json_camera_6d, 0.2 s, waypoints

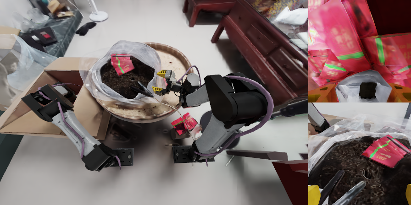R 13 -120 513, -95 -31 10, 32 -93 20, 80. L -624 20 768, -30 39 87, 78 63 -1, 45. Camera 981, 2 -42 -91
{"right": {"position": [0.013, -0.120, 0.513], "rotation": [-0.031, -0.218, -0.976, 0.320, -0.927, 0.197], "gripper": 0.080}, "left": {"position": [-0.624, 0.020, 0.768], "rotation": [0.550, -0.674, 0.493, 0.779, 0.627, -0.013], "gripper": 0.045}}

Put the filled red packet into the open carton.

{"right": {"position": [0.013, -0.120, 0.513], "rotation": [-0.028, -0.223, -0.974, 0.317, -0.927, 0.203], "gripper": 0.080}, "left": {"position": [-0.625, 0.035, 0.788], "rotation": [0.535, -0.657, 0.531, 0.782, 0.623, -0.017], "gripper": 0.039}}
